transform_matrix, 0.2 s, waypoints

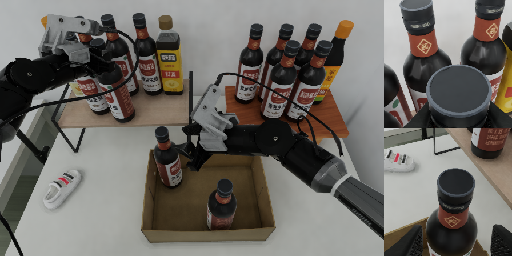R 315 39 255, 37 77 -52, 91 -41 3, 50. L 481 232 364, 88 -26 -40, -28 -96 0, 31. Camera -1 -3 708, 61 4 -79, 2 -100 -4
right matrix: 0.190 0.911 0.365 0.315 0.483 -0.411 0.773 0.039 0.855 0.029 -0.518 0.255; gripper: 0.050
left matrix: 0.381 -0.281 0.881 0.481 -0.109 -0.960 -0.259 0.232 0.918 0.003 -0.396 0.364; gripper: 0.031

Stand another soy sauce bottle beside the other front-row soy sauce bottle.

right matrix: 0.249 0.907 0.340 0.314 0.421 -0.418 0.805 0.049 0.872 -0.057 -0.486 0.256; gripper: 0.051
left matrix: 0.317 -0.136 0.939 0.479 -0.008 -0.990 -0.141 0.231 0.948 0.037 -0.315 0.395; gripper: 0.013
